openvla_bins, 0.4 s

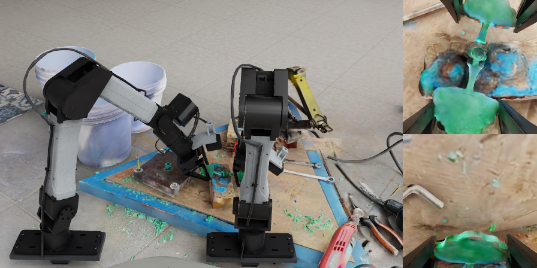R 111 115 1249, -18 81 57, -14 55 -82, 60. L 12 101 1261, 61 64 46, 6 55 -83, 55. Camera 835, 0 -83 -56

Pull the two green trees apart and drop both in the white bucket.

132 128 127 128 127 127 141 128 128 128 127 128 129 132
